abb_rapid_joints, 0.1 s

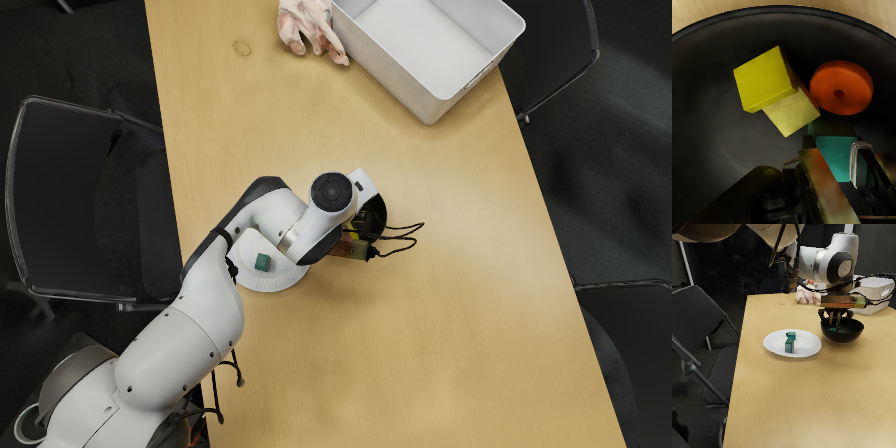R joints -12 50 5 -69 -1 126 -32, 783 -108 39, 12 5 -99, -39 92 0, 25. Camera 569 -243 1078, 18 12 -98, 54 -84 0
MoveAbsJ [-12.0,50.4,4.8,-68.6,-0.8,126.5,-32.3], vmax, fine, tool0;
g_MoveTo 24.6;

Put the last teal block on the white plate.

MoveAbsJ [-12.2,49.6,4.9,-69.5,-0.6,126.8,-32.5], vmax, fine, tool0;
g_MoveTo 0.0;
